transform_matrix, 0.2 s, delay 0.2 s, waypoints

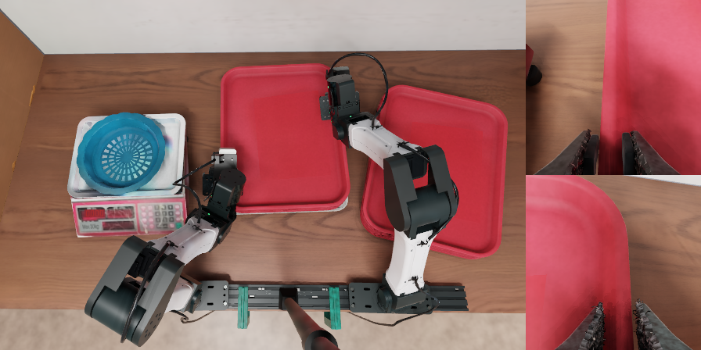R 546 -145 78, 75 -9 -66, 4 -98 18, 16. L 335 175 80, 83 13 -54, 4 -98 -17, 14. Camera 32 45 916, 31 2 -95, 1 -100 -2
right matrix: 0.660 0.043 0.750 0.546 0.165 -0.982 -0.089 -0.145 0.733 0.183 -0.655 0.078; gripper: 0.016
left matrix: 0.550 0.043 0.834 0.335 -0.122 -0.984 0.132 0.175 0.826 -0.174 -0.536 0.080; gripper: 0.014

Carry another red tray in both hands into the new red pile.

right matrix: 0.657 0.042 0.752 0.552 0.164 -0.983 -0.088 -0.143 0.736 0.181 -0.653 0.112; gripper: 0.000
left matrix: 0.551 0.037 0.834 0.344 -0.132 -0.983 0.131 0.172 0.824 -0.182 -0.536 0.123; gripper: 0.000
